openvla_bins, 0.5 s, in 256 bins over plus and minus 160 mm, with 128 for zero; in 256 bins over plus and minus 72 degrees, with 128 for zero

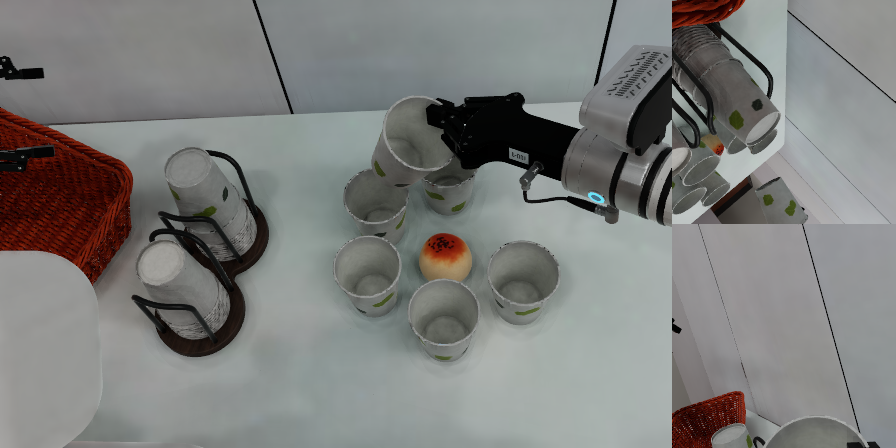R 95 -102 702, -74 -35 57, 64 -60 48, 3. L -269 -98 676, 95 -12 30, -5 -97 -22, 62. Camera 806, -15 -48 -87

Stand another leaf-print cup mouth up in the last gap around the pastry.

170 133 145 121 145 131 0 120 131 128 128 128 128 254
